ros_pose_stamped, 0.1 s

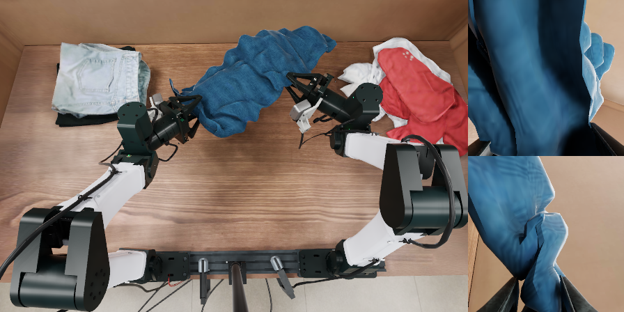R 448 -122 228, 56 83 4, 10 -11 99, 27. L 396 112 192, 68 -69 -25, 35 0 94, 55. Camera 62 27 790, 31 -1 -95, -2 -100 0
right_pose: {position: {x: 0.4482, y: -0.1224, z: 0.2280}, orientation: {x: 0.251, y: 0.647, z: 0.701, w: 0.162}}
right_gripper: {position: 0.0271}
left_pose: {position: {x: 0.3961, y: 0.1123, z: 0.1917}, orientation: {x: 0.690, y: 0.388, z: 0.158, w: 0.591}}
left_gripper: {position: 0.0548}

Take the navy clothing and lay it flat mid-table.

right_pose: {position: {x: 0.4480, y: -0.1223, z: 0.2290}, orientation: {x: 0.253, y: 0.646, z: 0.702, w: 0.161}}
right_gripper: {position: 0.0000}
left_pose: {position: {x: 0.4019, y: 0.1101, z: 0.2004}, orientation: {x: 0.685, y: 0.386, z: 0.160, w: 0.596}}
left_gripper: {position: 0.0146}
